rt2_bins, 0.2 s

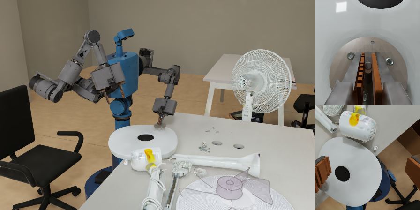R 220 -484 371, 30 4 -95, -66 -71 -24, 68. L 285 -60 88, -6 -66 -75, -100 9 0, 6. Camera 863 -1675 826, -32 88 -34, 94 34 0

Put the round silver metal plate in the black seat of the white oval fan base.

0 128 128 128 128 128 128 0 120 88 123 123 127 140 255
